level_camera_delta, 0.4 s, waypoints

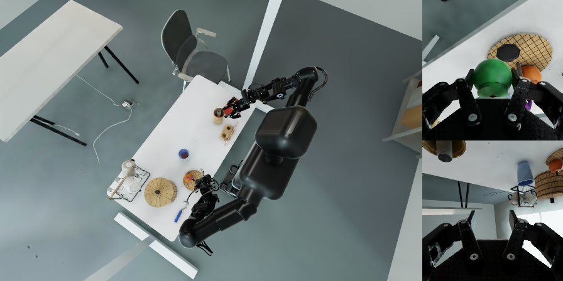R 91 1016 506, -84 51 -19, 17 -10 -98, 57. L -55 1218 80, -17 91 39, -90 1 -43, 62. Camera 1297, 0 95 30, 100 0 0

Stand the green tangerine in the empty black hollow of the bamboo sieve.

R499500500500500500501 L480512492499495502493
